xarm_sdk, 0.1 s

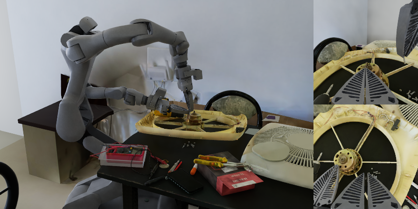R 540 20 182, 21 0 -98, 38 -92 8, 5. L 521 122 123, 97 1 -25, 1 -100 0, 0. Camera 549 -1764 855, -10 93 -34, 99 11 0
right.set_servo_cartesian([539.5, 19.9, 181.5, 175.1, -11.2, 23.2])
right.set_gripper_position(35)
left.set_servo_cartesian([521.0, 121.9, 123.3, -179.7, -75.7, 0.2])
left.set_gripper_position(0)

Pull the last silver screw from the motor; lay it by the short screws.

right.set_servo_cartesian([526.9, -8.4, 175.4, 176.2, -8.8, 24.9])
right.set_gripper_position(0)
left.set_servo_cartesian([519.0, 120.9, 117.7, -180.0, -74.9, 0.2])
